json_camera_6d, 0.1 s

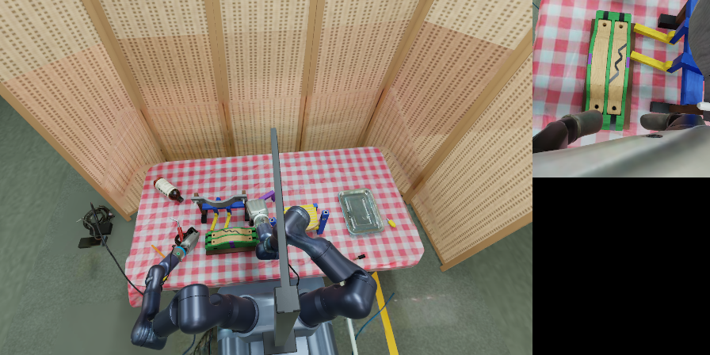R -70 175 1198, -44 52 73, -17 -85 50, 37, tips -11 90 122, -27 120 149, -30 76 98, -43 78 82, -58 81 72. L -404 271 1316, -68 -18 71, 73 -12 67, 19, tips -3 92 115, 16 110 145, 17 78 90, 32 83 76, 51 85 69. Camera 1282, -2 -56 -83
{"right": {"position": [-0.070, 0.175, 1.198], "rotation": [-0.880, -0.100, -0.465, -0.170, -0.847, 0.504], "gripper": 0.037, "thumb": [-0.011, 0.090, 0.122], "index": [-0.027, 0.120, 0.149], "middle": [-0.030, 0.076, 0.098], "ring": [-0.043, 0.078, 0.082], "little": [-0.058, 0.081, 0.072]}, "left": {"position": [-0.404, 0.271, 1.316], "rotation": [0.038, -0.976, -0.217, 0.732, -0.120, 0.671], "gripper": 0.019, "thumb": [-0.003, 0.092, 0.115], "index": [0.016, 0.110, 0.145], "middle": [0.017, 0.078, 0.090], "ring": [0.032, 0.083, 0.076], "little": [0.051, 0.085, 0.069]}}

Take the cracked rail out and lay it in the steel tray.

{"right": {"position": [-0.094, 0.191, 1.203], "rotation": [-0.868, -0.146, -0.474, -0.142, -0.843, 0.519], "gripper": 0.040, "thumb": [-0.011, 0.090, 0.122], "index": [-0.027, 0.120, 0.149], "middle": [-0.030, 0.076, 0.098], "ring": [-0.043, 0.078, 0.082], "little": [-0.058, 0.081, 0.072]}, "left": {"position": [-0.406, 0.268, 1.312], "rotation": [0.138, -0.967, -0.213, 0.711, -0.052, 0.701], "gripper": 0.000, "thumb": [-0.003, 0.092, 0.115], "index": [0.016, 0.109, 0.145], "middle": [0.017, 0.078, 0.090], "ring": [0.032, 0.083, 0.076], "little": [0.051, 0.085, 0.069]}}
